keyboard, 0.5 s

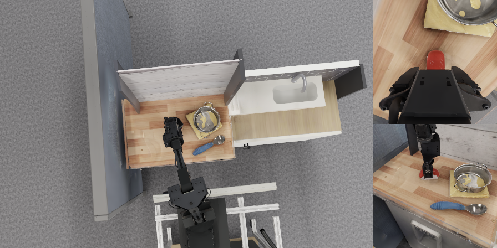R -52 1259 122, 0 100 2, 61 2 -79, 49. Camera 1293, 0 99 11, 100 0 0

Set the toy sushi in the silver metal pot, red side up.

> f10 s1 x40
